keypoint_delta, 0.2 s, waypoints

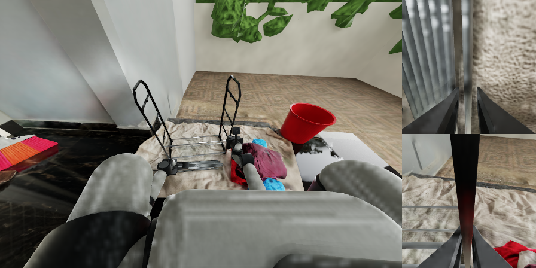R 195 553 520, -12 33 94, 99 -1 13, 11. L -184 739 364, -1 100 10, 8 10 -99, 21. Base. Camera 758, 0 71 70, 100 -1 0

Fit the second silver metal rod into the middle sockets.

R500500500510500501489500499 L500500500498498521502502479 B500500500
